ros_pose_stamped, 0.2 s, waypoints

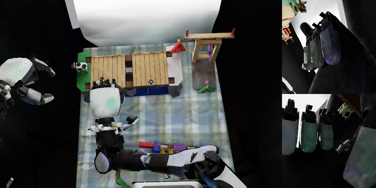R 499 163 73, 58 50 -65, -75 3 -66, 40, tips 50 110 67, 58 47 74, 29 84 -6, 46 77 -14, 60 74 -27. L 488 322 167, 6 -75 -66, 100 1 8, 55, tips 22 -111 81, 27 -34 87, 19 -76 9, 36 -75 -1, 51 -74 -12. Camera 165 -7 924, 36 6 -93, 1 -100 -6
right_pose: {position: {x: 0.4987, y: 0.1631, z: 0.0734}, orientation: {x: -0.694, y: 0.583, z: -0.069, w: 0.416}}
right_gripper: {position: 0.0403}
right_thumb: {thumb_x: 0.0504, thumb_y: 0.1096, thumb_z: 0.0675}
right_index: {index_x: 0.0577, index_y: 0.0469, index_z: 0.0736}
right_middle: {middle_x: 0.0291, middle_y: 0.0843, middle_z: -0.0059}
right_ring: {ring_x: 0.0462, ring_y: 0.0772, ring_z: -0.0140}
right_little: {little_x: 0.0600, little_y: 0.0740, little_z: -0.0271}
left_pose: {position: {x: 0.4881, y: 0.3224, z: 0.1668}, orientation: {x: 0.653, y: 0.636, z: -0.261, w: 0.317}}
left_gripper: {position: 0.0550}
left_thumb: {thumb_x: 0.0223, thumb_y: -0.1113, thumb_z: 0.0809}
left_index: {index_x: 0.0270, index_y: -0.0339, index_z: 0.0873}
left_middle: {middle_x: 0.0187, middle_y: -0.0763, middle_z: 0.0090}
left_ring: {ring_x: 0.0357, ring_y: -0.0754, ring_z: -0.0007}
left_little: {little_x: 0.0514, little_y: -0.0744, little_z: -0.0120}

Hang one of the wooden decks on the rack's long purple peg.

right_pose: {position: {x: 0.4880, y: 0.1604, z: 0.0669}, orientation: {x: -0.699, y: 0.584, z: -0.062, w: 0.408}}
right_gripper: {position: 0.0463}
right_thumb: {thumb_x: 0.0504, thumb_y: 0.1093, thumb_z: 0.0674}
right_index: {index_x: 0.0577, index_y: 0.0472, index_z: 0.0735}
left_pose: {position: {x: 0.4881, y: 0.3223, z: 0.1669}, orientation: {x: 0.653, y: 0.636, z: -0.261, w: 0.317}}
left_gripper: {position: 0.0604}
left_thumb: {thumb_x: 0.0224, thumb_y: -0.1109, thumb_z: 0.0808}
left_index: {index_x: 0.0271, index_y: -0.0344, index_z: 0.0872}
